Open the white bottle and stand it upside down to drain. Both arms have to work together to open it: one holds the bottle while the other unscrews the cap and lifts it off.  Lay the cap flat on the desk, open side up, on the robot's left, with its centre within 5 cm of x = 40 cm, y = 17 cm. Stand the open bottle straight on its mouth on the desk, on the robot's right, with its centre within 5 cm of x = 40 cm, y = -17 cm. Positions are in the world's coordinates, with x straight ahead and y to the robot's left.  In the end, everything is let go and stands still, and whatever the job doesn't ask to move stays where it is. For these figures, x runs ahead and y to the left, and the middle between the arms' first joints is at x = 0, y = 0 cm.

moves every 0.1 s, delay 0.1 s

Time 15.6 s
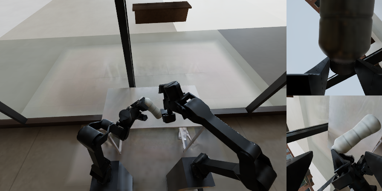C551 R518637351467569565511571431086 L493656371545494589448580531034

R489503498498501503500 L490498500497499492490
R486504497498501503500 L488499500497498490490
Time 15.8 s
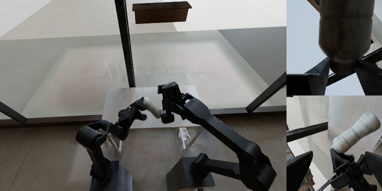C551 R516638351466569564509570430086 L492656371544494590452583529034

R486504498498502504500 L488499500497498490490
R491503499499502503500 L492499500498499494490
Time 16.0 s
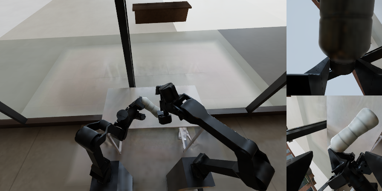C551 R513639350465569564507570429086 L490655371542493590457586527034

R492503499498502503500 L490500500497498494490
R491504499498503503500 L488499500497498491490
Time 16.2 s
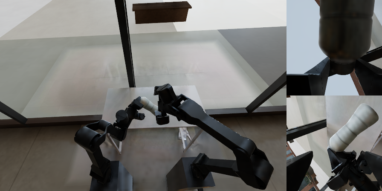C551 R512640350465569563505569428086 L488655371541493591459588525034

R488504499498504504500 L484499500496497489490
R490504500498504503500 L486499500497498491490
